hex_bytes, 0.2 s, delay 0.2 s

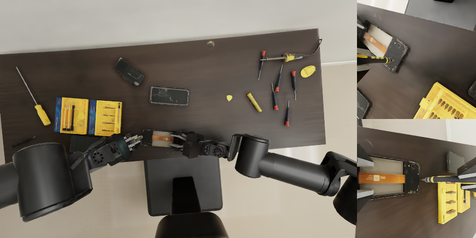R -11 688 -97, -79 61 8, 10 0 100, 34. L -154 595 -85, 32 94 14, -45 2 89, 16. Camera 714, 1 100 -1, 100 -1 0

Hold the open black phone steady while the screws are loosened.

800800800800800800AC28057F8801907802ADCFFF
